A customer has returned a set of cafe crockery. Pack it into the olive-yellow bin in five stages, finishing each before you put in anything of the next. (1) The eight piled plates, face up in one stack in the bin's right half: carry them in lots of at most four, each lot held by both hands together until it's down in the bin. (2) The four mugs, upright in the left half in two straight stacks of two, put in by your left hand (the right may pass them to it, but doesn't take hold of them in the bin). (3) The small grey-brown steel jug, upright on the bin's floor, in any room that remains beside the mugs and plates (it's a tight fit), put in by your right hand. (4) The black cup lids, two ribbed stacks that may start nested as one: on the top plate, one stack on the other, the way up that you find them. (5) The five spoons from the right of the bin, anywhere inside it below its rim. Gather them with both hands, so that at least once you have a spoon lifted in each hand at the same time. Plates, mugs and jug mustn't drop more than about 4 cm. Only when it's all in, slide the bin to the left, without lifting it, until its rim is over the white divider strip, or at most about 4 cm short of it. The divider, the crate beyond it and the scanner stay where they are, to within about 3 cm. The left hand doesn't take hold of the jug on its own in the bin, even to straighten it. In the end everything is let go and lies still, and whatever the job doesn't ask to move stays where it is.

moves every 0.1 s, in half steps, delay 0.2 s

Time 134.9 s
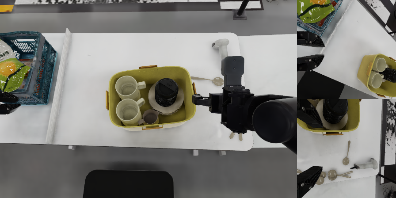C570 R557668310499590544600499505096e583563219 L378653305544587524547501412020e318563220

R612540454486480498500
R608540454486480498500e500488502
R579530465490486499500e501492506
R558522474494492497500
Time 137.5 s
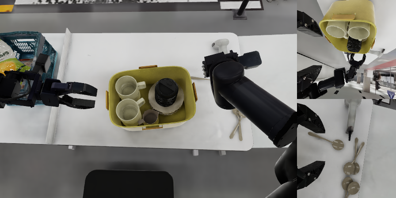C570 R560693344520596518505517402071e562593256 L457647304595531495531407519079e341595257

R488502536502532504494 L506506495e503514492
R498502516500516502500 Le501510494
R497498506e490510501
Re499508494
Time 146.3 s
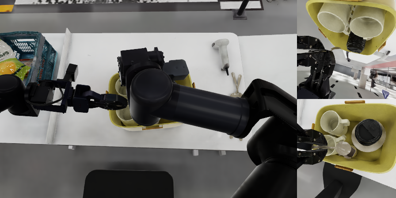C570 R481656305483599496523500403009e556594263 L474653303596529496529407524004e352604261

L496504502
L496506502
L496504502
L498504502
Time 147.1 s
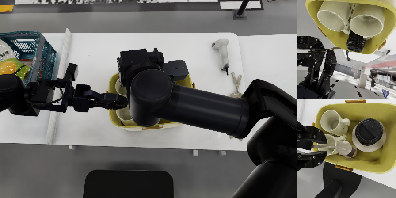C570 R481655304483598496524500403020e557593263 L475652303596528496529407524004e352604261

R521450506502498500500
R549456507506490497500e542450481
R575470502509484493500e560446459
R605484503511480489500 L494500499510504503498
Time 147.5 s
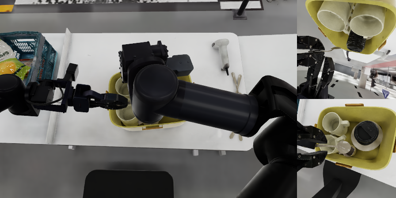C570 R486648304484599496527500404020e562588260 L475652303596529496529407524004e352604261

R616494498511474487500 L488500499519508506498
R626498496513476487500 L478492500536516512498
R624498495513476489500 L470492503550522517498
R626498495511474487500 L466484506556526518498
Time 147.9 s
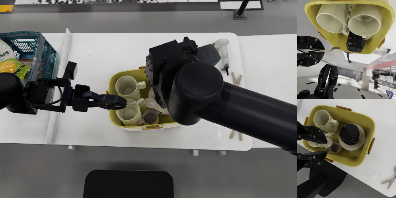C570 R509647304493600503545506411020e574576246 L472654302593536494536407508004e350602262

R628498496511476487500 L466486502558526520498
R626504496513476487505 L466486502560528520498
R626508495512476485505 L468486499560528520498
R614534492509476487509 L466486500561528522498e474480487
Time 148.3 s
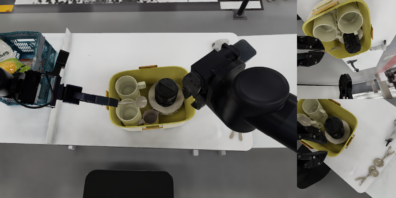C570 R534647304500599512563509423021e582565228 L464654304585552496547421461004e346595262

R604554493509478487507 L468486497559528522498e474484483
R595578490509476487511 L470486497558528520498
R589590488509476487509 L467488495558528520498
R587596485507476487513 L469490493556526520498
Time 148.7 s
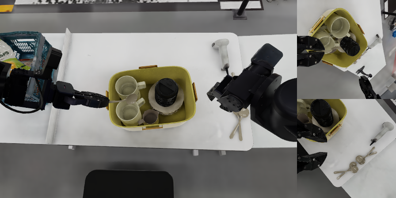C570 R557659304507597524579509440033e583559219 L455652305574567509544462419004e339590259

R585594485507476487510 L471492491552526519498
R585594487509478487513 L481494488538520514498
R581596487509476487509 L489496489523514510498
R579592485507478487512 L495498494510506503498
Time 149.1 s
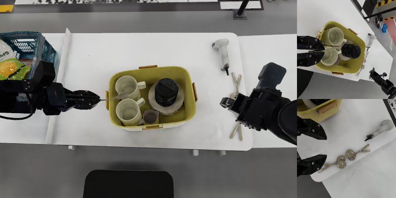C570 R572675303510594532589506455045e583561219 L450651305567571521534495406004e335586256

R577588488507480489509 L498500496
R559566490505484491508
R541546488501490492505
R520520498
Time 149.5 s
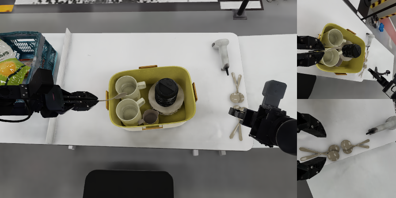C570 R586692301511591540595501470057e583566221 L449651305567571523532500405004e334585255

R508506499
hold
hold
hold
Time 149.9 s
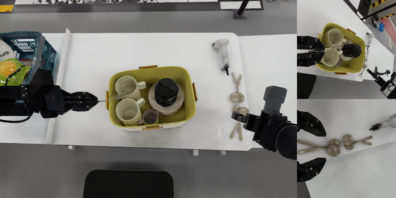C570 R588695301512591540596500472059e582570223 L449651304567571522532500405004e334585254

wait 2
R500514500500500502492
R498528500500500502492
R499548494500502500480
R501560492500502498484
R501554490498500498487
R501542494498500500494
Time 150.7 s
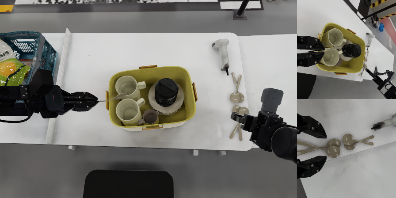C570 R588702302512590541596500471042e582573225 L449651304567571522532500405004e334585254

R504526498
R504520496
R502510496500500500463
R502504498500500500464
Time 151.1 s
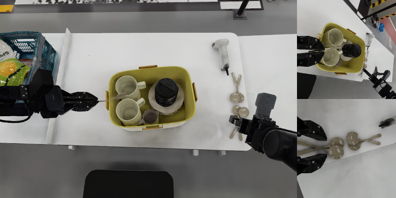C570 R588709301512591540596500472037e580578228 L449651304567571522532500405004e334585254

R502502498500500500475
R502502496500500500493
R500502496500500500493
R500502496500500500493
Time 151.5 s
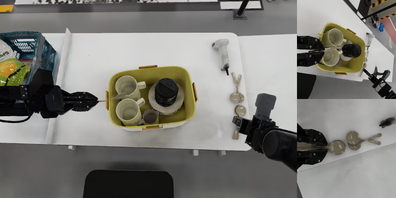C570 R588709301512590541596501472008e580578228 L449651304567571522532500405004e334585254

R500496496
R500490496
R502466498
R502446504
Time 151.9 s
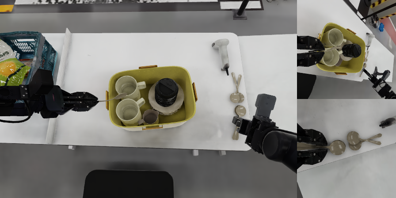C570 R588709300511591540596501472008e581577227 L449651304567571522532500405004e334585254

R493420511500508500493
R481406512500516502493
R460396516501528506493
R445396514497540508493
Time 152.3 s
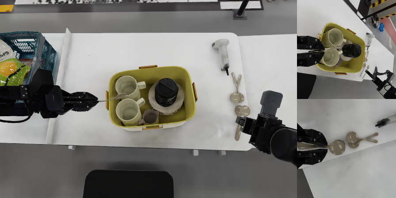C570 R587695299514592538594500466008e582569223 L449651304567571522532500405004e334585254

R431396517495546511493
R432394519497550510493
R422410520499546510493
R411428518497542510493
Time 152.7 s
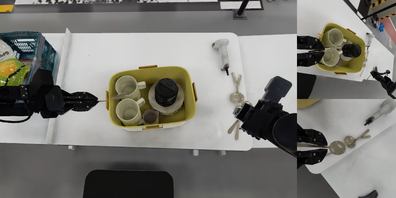C570 R574673299520595524573502431008e583563220 L449651304567571522532500405004e334585254

R393458515497536508493
R381480517499532508493
R372494510497530508493
R376494511497530508493
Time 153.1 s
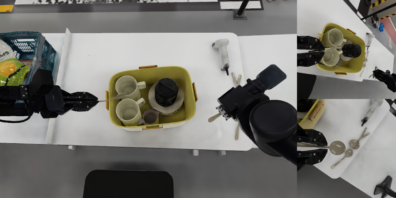C570 R556666301521596516553502415008e582567225 L449651304567571522532500405004e334585254

R373494512499530508493
R375496511499530508493e448598578
R378500507497528508493e439578585
R386502506495530509493
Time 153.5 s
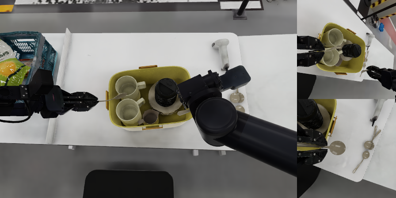C570 R532665303521597509532502405008e575580242 L449651304567571522532500405004e334585254

R420496509496520504493
R451492511500512502493
R481496506500508500493
R492498503
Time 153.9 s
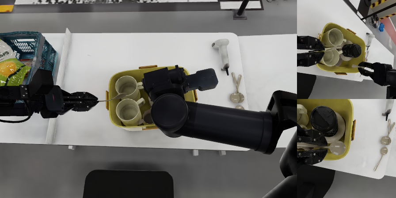C570 R514666303517599502515500401008e565587257 L449651304567571522532500405004e334585254

hold
hold
hold
hold
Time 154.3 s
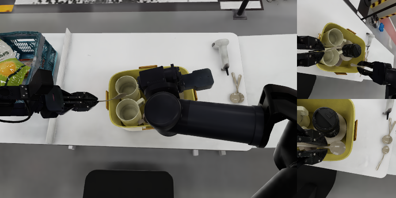C570 R513666303517598502514500401008e563588259 L449651304567571522532500405004e334585254

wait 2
R500514502500502504493
R498528500501506506493
R498556498499512512493
R494578499500516516493e501534476
R496586496498518516493e497540470
R496584498498518516493
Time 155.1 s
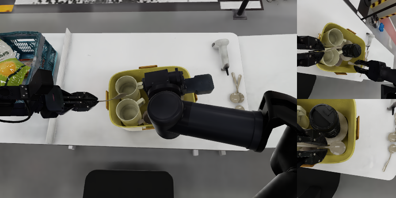C570 R512677304509600502507501400008e563592256 L449651304567571522532500405004e334585254

R498574496497514512493
R500562496499508508493
R498538500e489534477
R502522498e490528481
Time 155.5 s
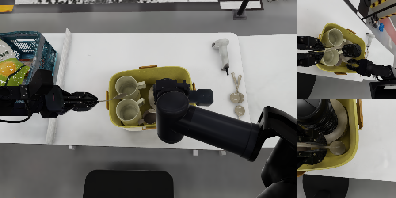C570 R511692304500600501498501400008e562600251 L449651304567571522532500405004e334585254

R500512496500502500514
R502504498500502500510
R500502498500500500507
R500500500
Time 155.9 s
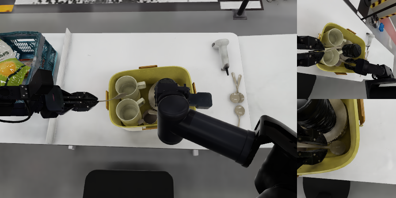C570 R511694304500600501497501400016e561603248 L449651304567571522532500405004e334585254

hold
hold
hold
hold
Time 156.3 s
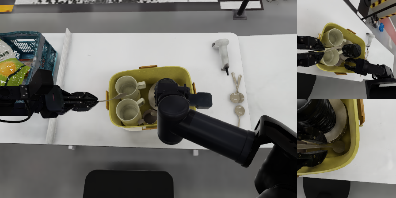C570 R511694304500600501497501400016e561603248 L449651304567571522532500405004e334585254

hold
R500492498
R500482498
R500456498
R502434500
R500408502 L518500498500508502498
R500390504 L534500498500514504498
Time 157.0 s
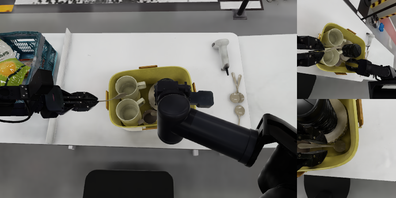C570 R511684302500600499497499400016e564598249 L450651304567571522531500405004e336586257

R523400508506488497500 L566498499499522506498
R547418505508478495500 L588498499499526508498
R586454497509466489500 L605496501501524506498
R610478496511456487500 L605498501500520504498
